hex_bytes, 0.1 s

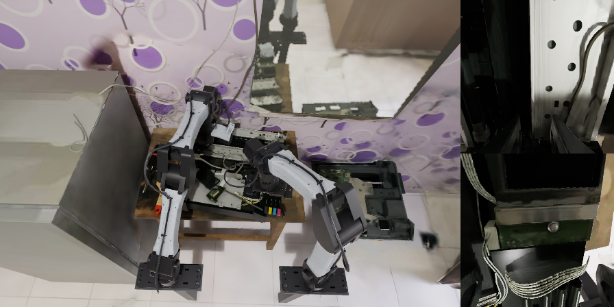R 131 871 388, 14 99 -1, 97 -14 -18, 98. L -95 881 607, 0 100 3, -15 3 -99, 29. Camera 965, -1 84 53, 100 1 0

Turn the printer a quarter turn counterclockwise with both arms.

800800800800800800000800800800800800800B78
